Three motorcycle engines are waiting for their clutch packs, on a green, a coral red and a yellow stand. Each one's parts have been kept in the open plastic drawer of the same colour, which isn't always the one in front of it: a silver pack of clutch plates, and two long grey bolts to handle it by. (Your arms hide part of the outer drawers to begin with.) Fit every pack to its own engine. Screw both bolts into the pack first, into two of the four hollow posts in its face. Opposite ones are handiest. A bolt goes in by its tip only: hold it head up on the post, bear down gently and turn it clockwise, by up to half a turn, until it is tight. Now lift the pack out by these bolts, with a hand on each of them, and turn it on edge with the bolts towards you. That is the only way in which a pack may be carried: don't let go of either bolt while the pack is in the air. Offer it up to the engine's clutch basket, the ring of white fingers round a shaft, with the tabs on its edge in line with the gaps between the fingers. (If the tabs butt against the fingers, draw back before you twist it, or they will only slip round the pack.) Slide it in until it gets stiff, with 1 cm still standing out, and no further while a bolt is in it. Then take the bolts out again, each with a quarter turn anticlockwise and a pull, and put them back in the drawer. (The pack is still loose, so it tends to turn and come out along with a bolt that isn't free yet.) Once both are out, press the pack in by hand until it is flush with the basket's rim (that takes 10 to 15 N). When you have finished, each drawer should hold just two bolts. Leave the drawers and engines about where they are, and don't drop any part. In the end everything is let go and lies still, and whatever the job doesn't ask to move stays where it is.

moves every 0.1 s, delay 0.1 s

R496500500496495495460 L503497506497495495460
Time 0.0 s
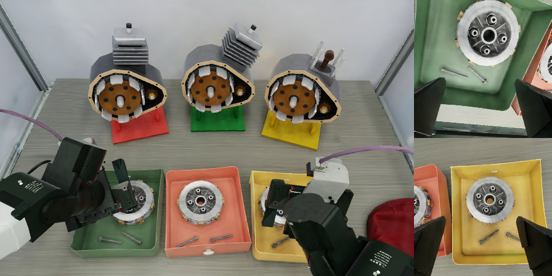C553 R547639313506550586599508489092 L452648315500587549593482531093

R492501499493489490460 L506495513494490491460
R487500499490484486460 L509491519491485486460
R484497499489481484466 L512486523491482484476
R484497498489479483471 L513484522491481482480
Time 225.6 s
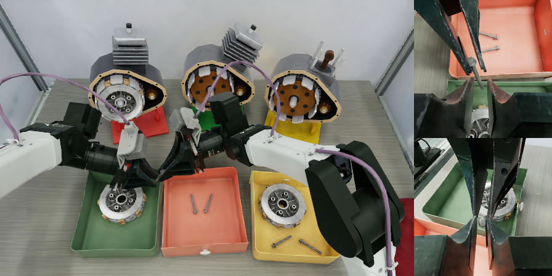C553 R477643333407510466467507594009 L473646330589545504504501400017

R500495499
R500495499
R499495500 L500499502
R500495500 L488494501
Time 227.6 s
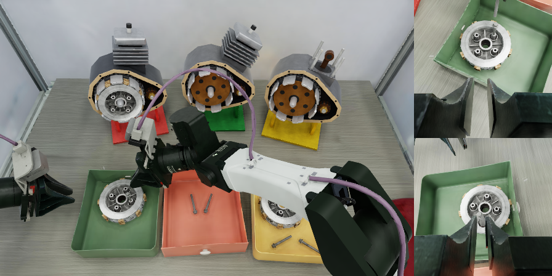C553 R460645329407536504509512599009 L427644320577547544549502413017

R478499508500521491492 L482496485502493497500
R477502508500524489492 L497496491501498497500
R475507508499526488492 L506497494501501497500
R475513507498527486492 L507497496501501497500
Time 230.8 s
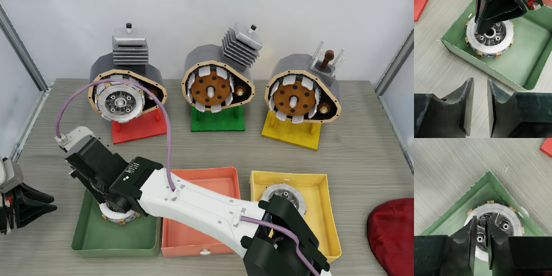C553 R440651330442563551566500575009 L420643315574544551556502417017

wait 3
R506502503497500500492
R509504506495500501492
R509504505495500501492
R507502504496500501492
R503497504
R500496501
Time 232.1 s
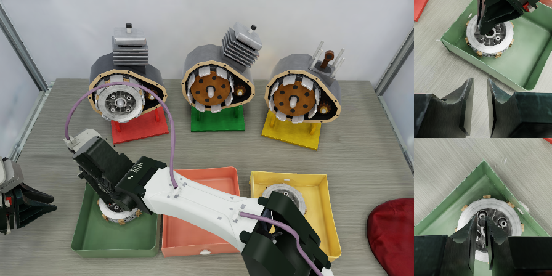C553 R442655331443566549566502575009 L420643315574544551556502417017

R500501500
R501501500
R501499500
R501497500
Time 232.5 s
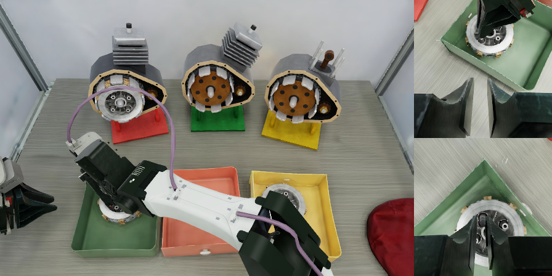C553 R442658331442565549566502575009 L420643315574544551556502417017

R501496500
R501496500
R501496500
R501496500
R501496500
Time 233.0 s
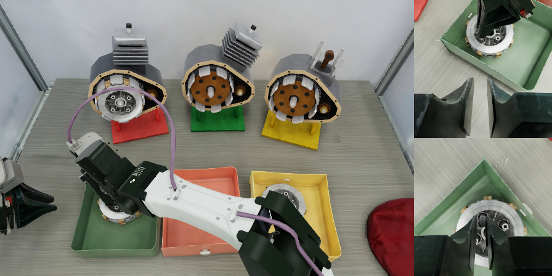C553 R442658331442565549566502575009 L420643315574544551556502417017

R501496500
R501496500
R501497500
R501497500
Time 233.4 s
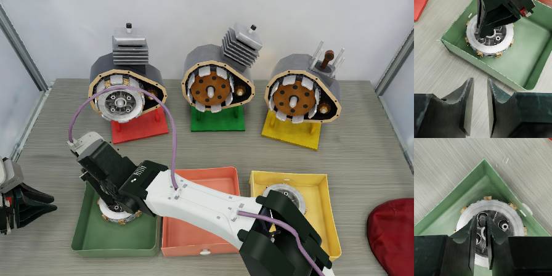C553 R442657331441565548565503576009 L420643315574544551556502417017

R501497500
R501497500
R501497500
R501497500
R500497500
R500497500
R500497500
R500497500
R500498500
R499499497
R497502495
R497502495
R498504496
R499506497
R499506498
R499506498
R499506497
R499505498
R499506498
R499505498
R499505498
R498504498
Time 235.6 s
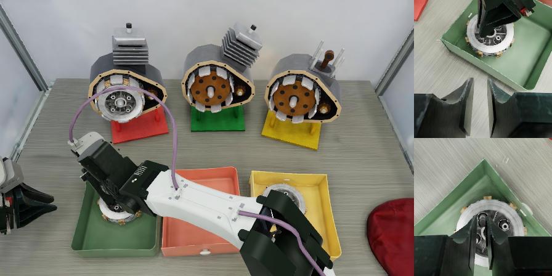C553 R442657331441565548566503575009 L420643315574544551556502417018

R498504498
R499504498
R499504498
R499503498
R499503498
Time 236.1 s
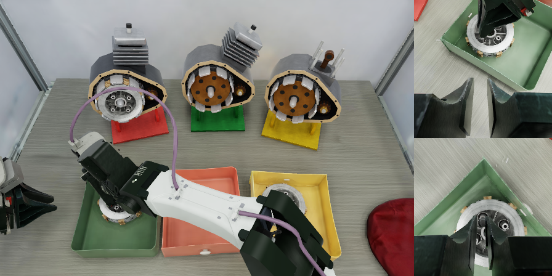C553 R442657331441565549566504575009 L420643315574544551556502417018

R499503498
R499503498
R499503499
R499503499
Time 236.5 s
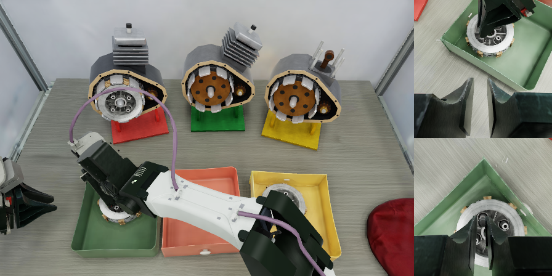C553 R442657331442565549566503575009 L420643315574544551556502417018

R499503499
R499503499
R499503499
R499503499
R499503499
R499503499
R499502499
R500502500
R500502500
R500502500
R500502500
R500502500
R500502500
R500501501 L501500501497495500514
R501499502 L502499502494490499514
R501499502500500500515 L503499502491485499510
R501499502500500500515 L505499501490482498500
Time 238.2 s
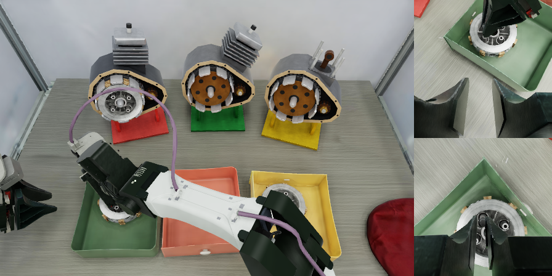C553 R442657331442565549566503575009 L420643316571546553560500420031

R501499502500500500514 L504500502488479498500
R501499503 L502502503487477497500
R504491501 L501503505486475497500
R507483498 L500503506486474496500
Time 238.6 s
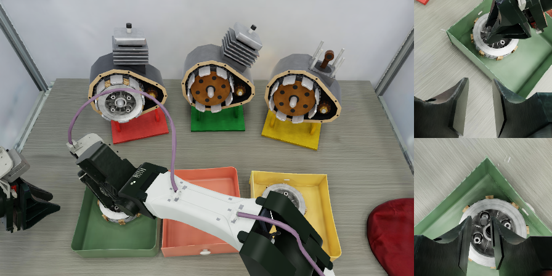C553 R442658330441565548566503575023 L421641316562551560573492432031

R512475499 L499503507486473496500
R517467500501502501500 L498503507486472497500
R528458502501504502500 L498504506486473497500
R537448507502506504500 L498504506487474498500
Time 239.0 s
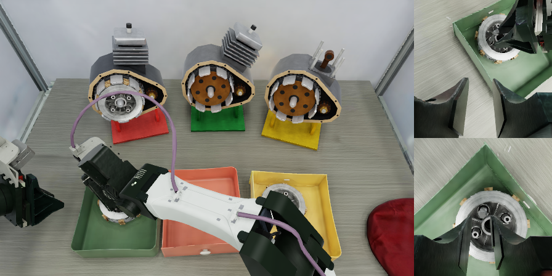C553 R445659329444568547566502575023 L423641317549558565586482451031

R537450509503507505500 L497504505490478498500
R541455513503508505500 L496505505491479499500
R543460518503509504500 L496505505492480499500
R545463518503510504500 L498504505493480500500
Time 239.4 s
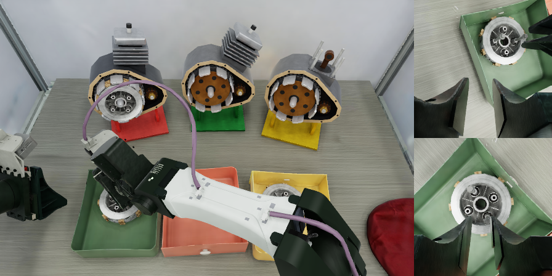C553 R456651327446569548569503573023 L423641318536566566593475474031

R546459520504510505500 L498503505493480500500
R547457519505511506500 L498501506493480501500
R546456519505511506500 L497501506494480501500
R546457519505511506500 L496500508494480501500
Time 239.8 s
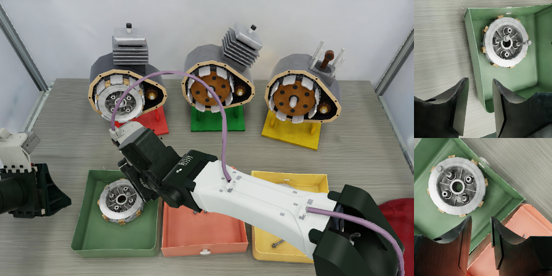C553 R470646329450570551574503567023 L425643318527573563596472491031

R546459519505511505500 L496497509494480501500
R548463517505510504500 L496496510495480501500
R550464516505510504500 L497496510494480501500
R551466514504510503500 L497498508493480500500
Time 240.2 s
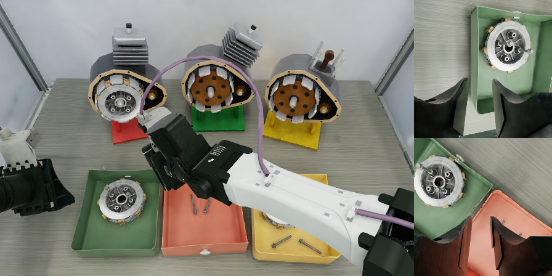C553 R480640332452568556578504562023 L426643319519577561596472506031

R551467513504510502500 L497498507493480500500
R537473510503507502500 L498498508492477500500
R524481506503505501500 L500499508491475500500
R513487503502503501500 L502500509489473500500
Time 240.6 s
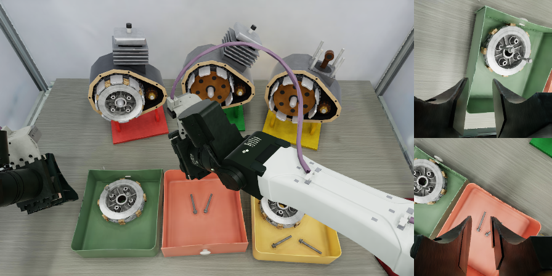C553 R492634336456566561583504556023 L427643321511583555593472524031

R509491501 L501501508488472500500
R509490502 L501501507488471501500
R508490502 L502502506488471501500
R507490502 L503502506488471501500
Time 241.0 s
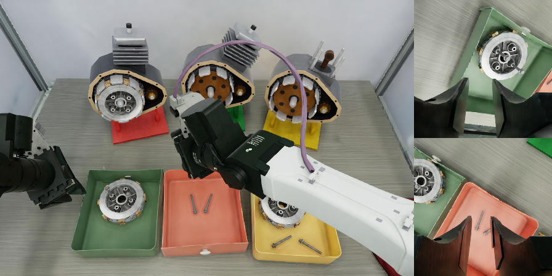C553 R493634335457567561583504555023 L430644324500590543583476550031

R506490503502501501500 L504503506487471501500
R505492504 L505504506487471501500
R503497503 L507505505487471502500
L509506504487472502500
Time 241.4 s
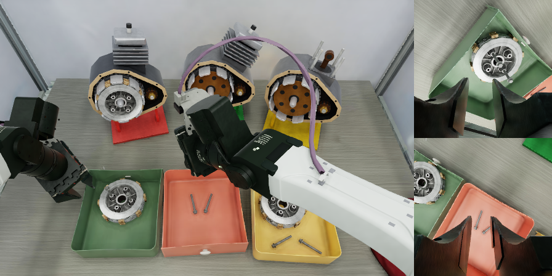C553 R495631336456565562584504554023 L434645326494595530570483569031

L511506504486472502500
L513507506487473502500
L514507506488476503500
L513507504490479503500
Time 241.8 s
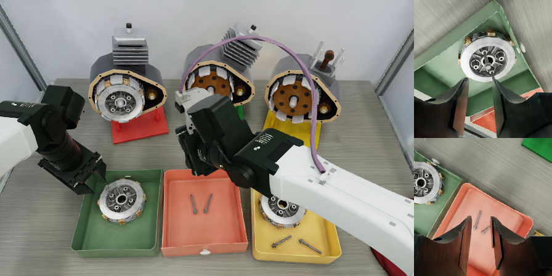C553 R495631336457565562584504554023 L439647330490598514552493585031

L507508501493485504500
L502509499495489504500
L498509499497492505500
L498509500498495505500
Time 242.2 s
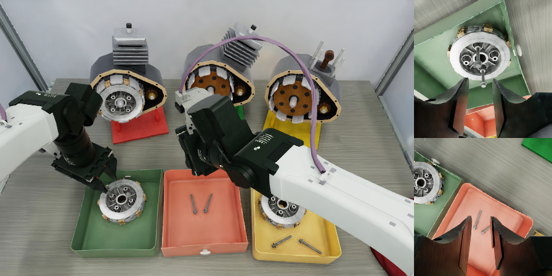C553 R495631336457565562584504554023 L443650331489599505539500592031

L499509501499496505500
L498508502499497505500
L498509503500497504500
L497507503500498504500
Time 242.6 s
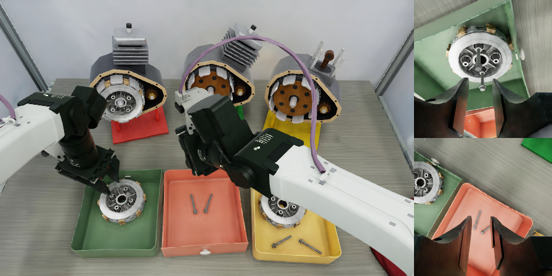C553 R495631336457565562584504554023 L444653331489599502536503593031

L497504503501499504500
L497502502501500504500
L497502502502500504500
L497502502502500504500
L497501502502500504500
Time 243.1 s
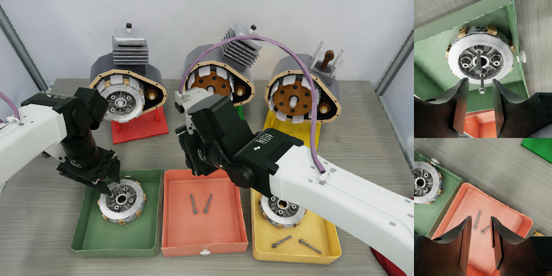C553 R495631336457565562584504554023 L444653331489599501535503594031

L496502501501500504500
L496501500500500503500
L497501500
L498501499
